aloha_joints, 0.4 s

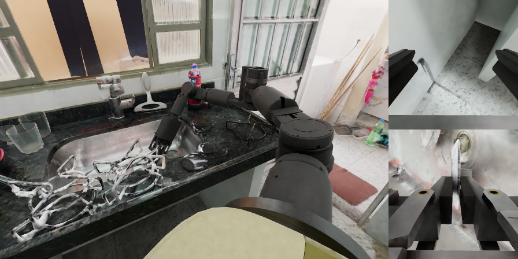R joints -12 32 12 -52 122 84 3, 562 -456 -98, 14 60 -79, -17 -77 -62, 8. L joints -81 -90 104 -99 19 44 -21, 602 415 -353, 74 2 -67, 1 -100 -2, 78. Torso joints 34. Base. Head -57 32. Camera 87 -43 438, 46 -71 -53, -84 -54 0
[-1.409, -1.572, 1.820, -1.723, 0.327, 0.774, -0.369, 1.00, -0.212, 0.566, 0.203, -0.903, 2.130, 1.458, 0.051, 0.10, 0.034, 0.000, 0.000, 0.000, -1.000, 0.561]

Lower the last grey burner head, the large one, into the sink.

[-1.409, -1.572, 1.820, -1.723, 0.327, 0.774, -0.369, 1.00, -0.218, 0.566, 0.204, -0.908, 2.131, 1.448, 0.054, 0.51, 0.034, 0.000, 0.000, 0.002, -0.998, 0.560]
